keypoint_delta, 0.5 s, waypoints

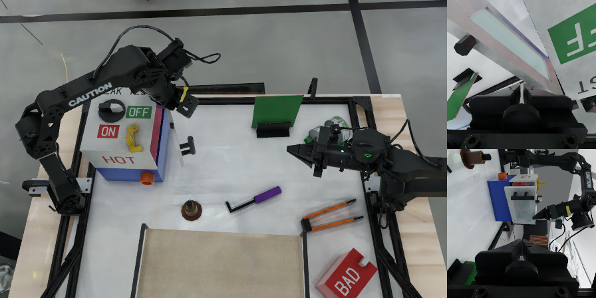R 170 813 388, -95 17 25, -16 -98 6, 0. L -143 811 533, 17 95 27, -85 1 53, 0. Camera 1034, -1 90 43, 100 1 0

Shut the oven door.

L482500494491503493492503494
